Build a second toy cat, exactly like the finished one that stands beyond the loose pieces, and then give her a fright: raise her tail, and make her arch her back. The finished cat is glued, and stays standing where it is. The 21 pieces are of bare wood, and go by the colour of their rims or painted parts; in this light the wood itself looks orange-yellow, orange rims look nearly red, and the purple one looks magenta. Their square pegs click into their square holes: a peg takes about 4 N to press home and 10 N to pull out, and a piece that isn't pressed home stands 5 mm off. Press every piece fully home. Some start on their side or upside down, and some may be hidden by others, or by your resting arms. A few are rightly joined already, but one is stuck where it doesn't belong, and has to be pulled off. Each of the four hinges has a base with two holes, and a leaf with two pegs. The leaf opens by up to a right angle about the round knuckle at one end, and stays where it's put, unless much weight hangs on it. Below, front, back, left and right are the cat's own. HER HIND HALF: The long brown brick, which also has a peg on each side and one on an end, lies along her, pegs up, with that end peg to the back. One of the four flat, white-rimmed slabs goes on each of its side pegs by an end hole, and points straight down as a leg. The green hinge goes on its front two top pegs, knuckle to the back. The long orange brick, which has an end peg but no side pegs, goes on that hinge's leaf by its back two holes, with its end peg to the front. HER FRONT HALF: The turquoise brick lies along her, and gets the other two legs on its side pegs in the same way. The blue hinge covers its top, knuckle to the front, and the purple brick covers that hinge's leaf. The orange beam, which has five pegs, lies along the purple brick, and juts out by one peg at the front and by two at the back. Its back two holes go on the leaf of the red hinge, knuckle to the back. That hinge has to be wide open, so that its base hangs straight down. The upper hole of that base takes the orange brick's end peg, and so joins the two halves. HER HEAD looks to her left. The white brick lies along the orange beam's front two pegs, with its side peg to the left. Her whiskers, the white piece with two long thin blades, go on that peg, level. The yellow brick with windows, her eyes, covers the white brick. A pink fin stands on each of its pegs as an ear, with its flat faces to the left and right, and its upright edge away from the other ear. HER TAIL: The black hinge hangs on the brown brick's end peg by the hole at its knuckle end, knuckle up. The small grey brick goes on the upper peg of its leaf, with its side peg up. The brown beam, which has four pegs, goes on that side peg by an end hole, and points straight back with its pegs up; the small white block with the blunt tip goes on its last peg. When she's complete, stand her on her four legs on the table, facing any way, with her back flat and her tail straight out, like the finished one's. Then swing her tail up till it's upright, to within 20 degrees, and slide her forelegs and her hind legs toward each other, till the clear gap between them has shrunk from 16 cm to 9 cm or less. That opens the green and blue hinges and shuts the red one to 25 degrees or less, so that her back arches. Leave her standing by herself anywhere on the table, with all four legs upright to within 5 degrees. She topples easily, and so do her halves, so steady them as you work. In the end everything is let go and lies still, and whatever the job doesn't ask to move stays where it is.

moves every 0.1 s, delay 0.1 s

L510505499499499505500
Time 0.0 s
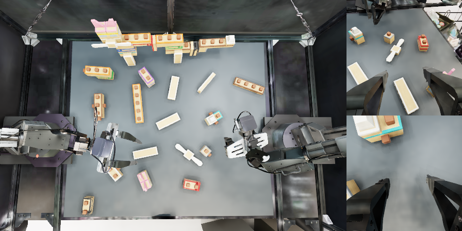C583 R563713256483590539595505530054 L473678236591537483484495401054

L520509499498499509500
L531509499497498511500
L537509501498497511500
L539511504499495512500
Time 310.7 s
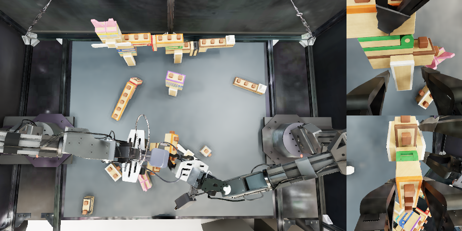C583 R495680239430563534439423518031 L480682231532594487488490401048

L491479510503504499500
L492484515506510497500
L492491519509514496500
L490497521510516496500
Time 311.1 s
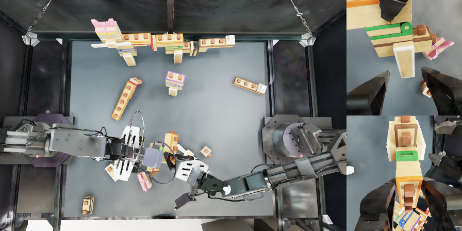C583 R495680239430563534439423518031 L476677235533594489478496402048

L487501522511517497500
L487502522511518497500
L486502522511518497500
L486503521512517498500
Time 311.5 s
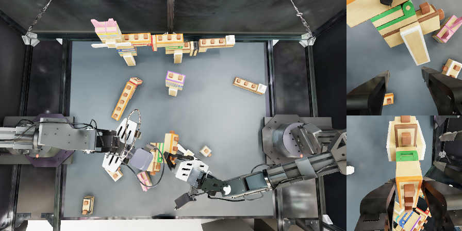C583 R495680239430563534439423518031 L471677242535593493456510411048

L486503520512517499500
L485504519512518500500
L485504520511518499500
L485504519511517500500
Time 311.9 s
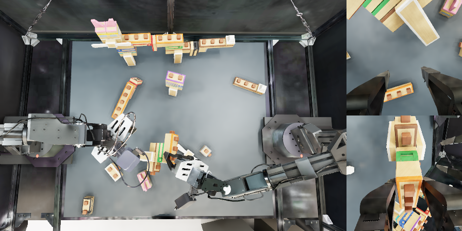C583 R495680239430563534439423518031 L465678249536593499436524427048

L485505519511517500500
L485506517511517501500
L484506517512517502500
L488510517511517504500
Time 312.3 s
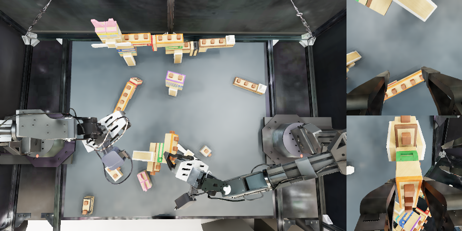C583 R495680239430563534439423518031 L459679256538593504421534449048

L492514517511517506500
L494517518510516507500
L495519518510517508500
L495520518509517509500
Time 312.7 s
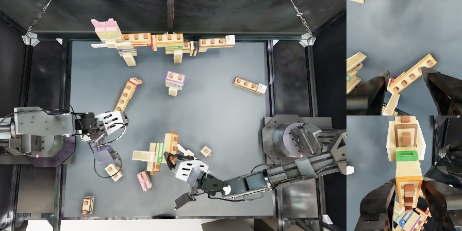C583 R495680239430563534439423518031 L456682263535593509410536474048

L494520517509517510500
L493520517508517510500
L492521516508517510500
L492520516507517510500
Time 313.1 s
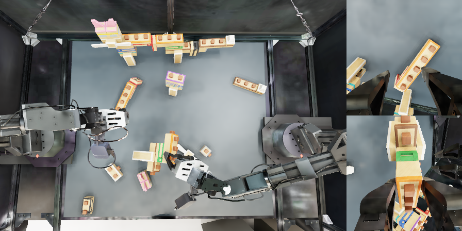C583 R495680239430563534439423518031 L454686269529595512404529501048

L492520515507518510500
L491520516506518511500
L490520515506518511500
L489520514505517511500
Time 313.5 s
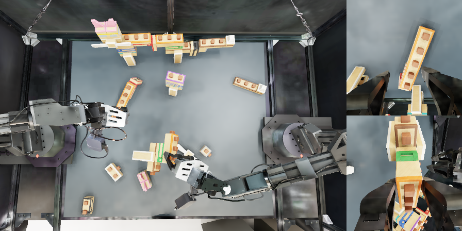C583 R495680239430563534439423518031 L452691276523596515405518527048

L489519513504516511500
L491515508502510508500
L492513506502508507500
L492513506502509507500
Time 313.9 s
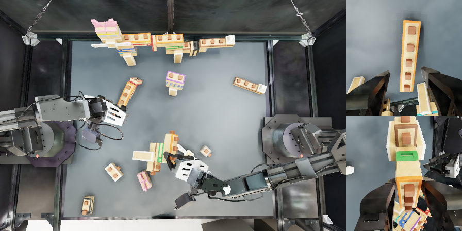C583 R495680239430563534439423518031 L451694280517597517411508545048

L492512505501507507500
L494513503500502505500
L496514501499500504500
L497514501
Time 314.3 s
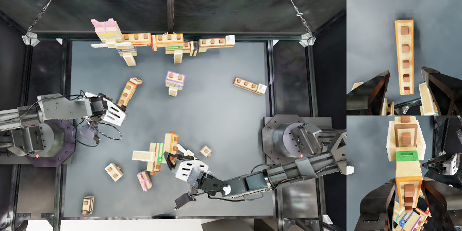C583 R495680239430563534439423518031 L450696282515597518414504551048

L496514501
L496515501
L496512501
L496509500
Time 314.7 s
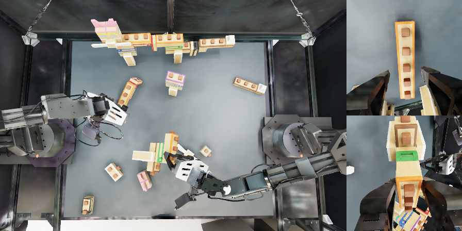C583 R495680239430563534439423518031 L450699282515597517414504551048

L495507500
L495507500
L495507499
L495507499
L497505500
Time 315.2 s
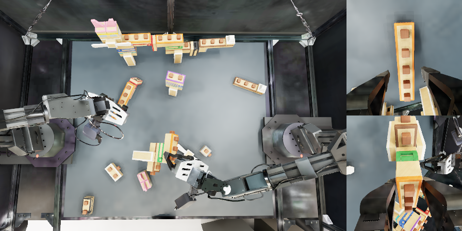C583 R495680239430563534439423518031 L450700283514598517414503551048

L498503500
L498502500
hold
hold
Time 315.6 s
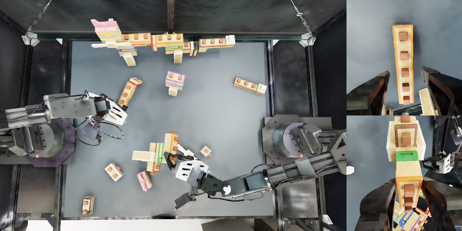C583 R495680239430563534439423518031 L449701283513598517414502551048

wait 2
L501503501
L501507502501501500500
L501510502
L501510502
L501510502
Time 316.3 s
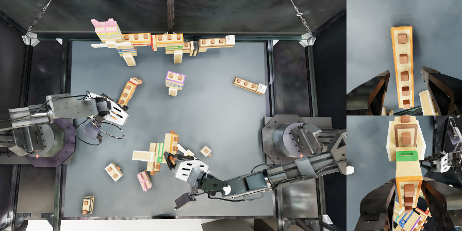C583 R495680239430563534439423518031 L449703283512598517415501552048

L502509502
L501509502
L501506501
L501506501
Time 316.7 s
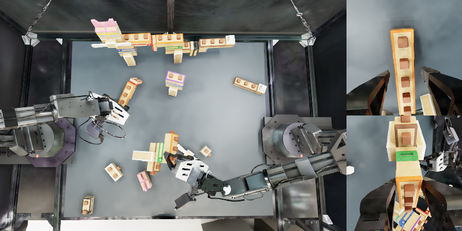C583 R495680239430563534439423518031 L450706284512598517415501552048

L501507501
L500508502
L500505501
hold
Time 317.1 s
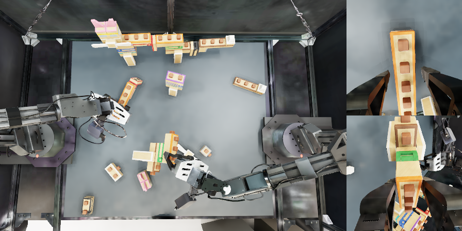C583 R495680239430563534439423518031 L450709284512598517415501552048

hold
hold
L500500500501500500460
L500500500501500500460
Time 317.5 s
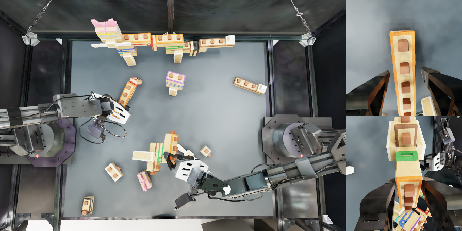C583 R495680239430563534439423518031 L450709284512598518414501552042

L500500499500500500465
L500500499500500500469
L501500499500501499469
L500500499500501500469
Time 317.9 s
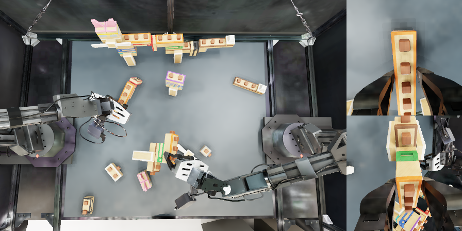C583 R495680239430563534439423518031 L450709284512598518414501551031

L497490498
L493481496500499500490
L491473495
L489472493500498499490
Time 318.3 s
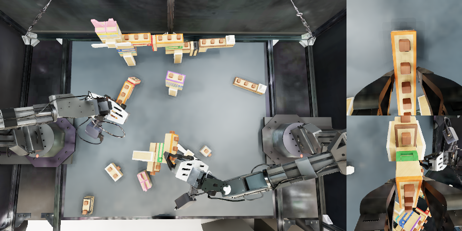C583 R495680239430563534439423518031 L448705284512598518414501551031

L489472493499496498490
L489473493499495498490
L493474495498492498490
L498475496498489498490
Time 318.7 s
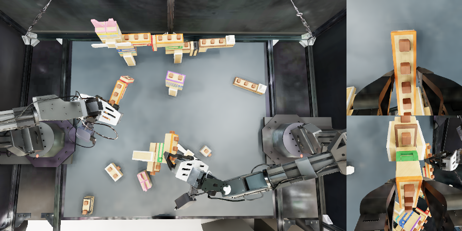C583 R495680239430563534439423518031 L444697281512598518411502546031

L506474500498486496490
L513473502497485495490
L519473505497483495490
L523472507497481495490
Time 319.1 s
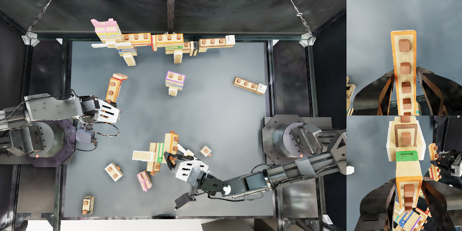C583 R495680239430563534439423518031 L444690280511598516405505530031

L526474509496480495490
L527475510496480495490
L528475511496479495490
L528474511496478495490
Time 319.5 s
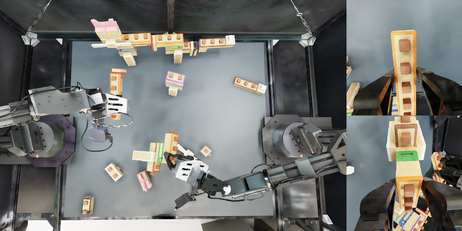C583 R495680239430563534439423518031 L451683282511598514401510506031

L528475512495478495490
L529474512495478494490
L528475512495478494490
L528475511495478495490
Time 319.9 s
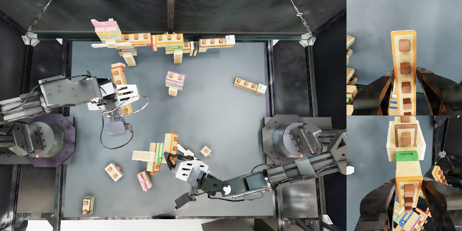C583 R495680239430563534439423518031 L460676284510599511403513478031

L528475511495479495490
L527475511495479495490
L526475511495478495490
L526475510495478495490
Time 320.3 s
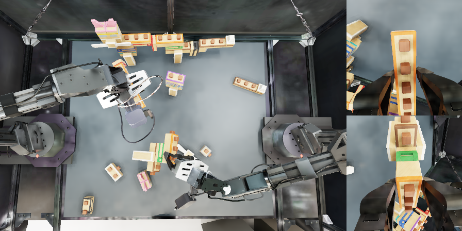C583 R495680239430563534439423518031 L469671286510599508413513452031

L525475510495479495490
L525475510495479495490
L525475510495478494490
L524475510495479494490
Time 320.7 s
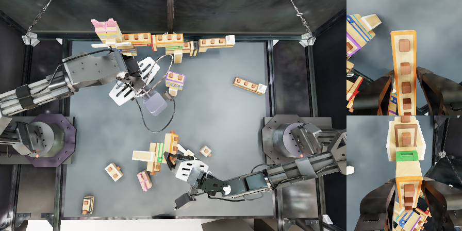C583 R495680239430563534439423518031 L477665288511599504430511430031

L524476510495480495490
L524478511495480496490
L525480511495482495490
L526481511496483495490
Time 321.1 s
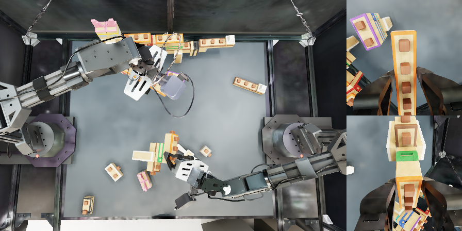C583 R495680239430563534439423518031 L484662290511599501448507415031

L527485512497485495490
L527488512497488496490
L527493512498491496490
L525497512499492496490
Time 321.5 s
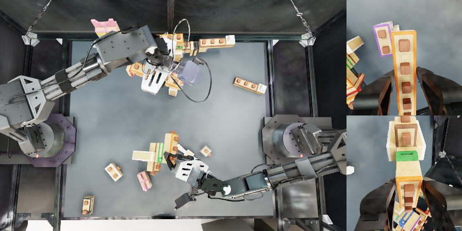C583 R495680239430563534439423518031 L494661293512599498464502407031

L517494509500495496490
L514495507500497496490
L513496507501498495490
L512497507501498495490
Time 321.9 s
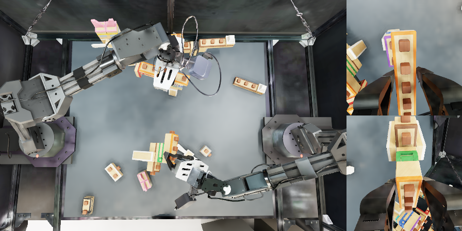C583 R495680239430563534439423518031 L501665296512599496471500404031

L510493506501498495490
L508491505501499495490
L507491505501499495490
L507492505502499495490
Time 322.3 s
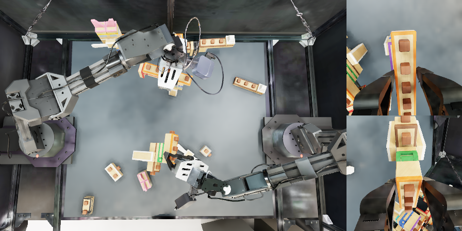C583 R495680239430563534439423518031 L503668297512599496472500404031

L507492505502499496490
L507493504501499496490
L506493504501499496490
L506489504501499495490
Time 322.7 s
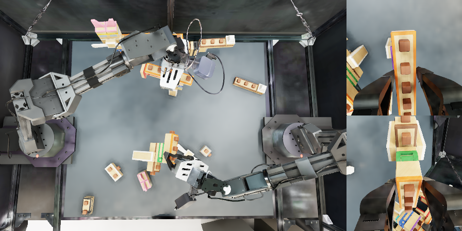C583 R495680239430563534439423518031 L504671298512599496472500404031

L505486504502499495490
L503485504502499496490
L503484503502499496490
L503485503501500496490
L503484503501500495490
